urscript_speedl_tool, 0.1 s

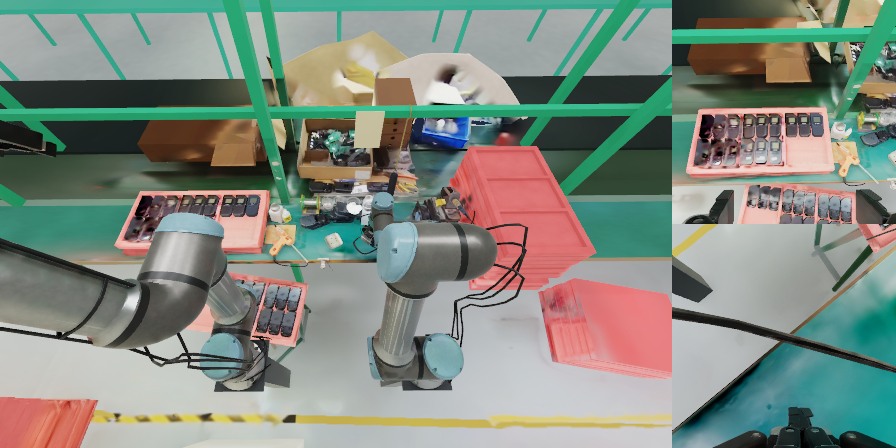R 159 1079 577, 0 100 -1, -77 0 64, 2. L -542 341 368, -1 87 49, 100 1 0, 88. Camera 1126, -1 85 53, 100 1 0

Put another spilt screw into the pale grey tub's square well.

speedl(in_tool([0.000, 0.000, 0.000, 0.00, 0.00, 0.00]), a=5) # right
rq_move(255) # right
speedl(in_tool([0.000, 0.000, 0.000, 0.00, 0.00, 0.00]), a=5) # left
rq_move(0) # left
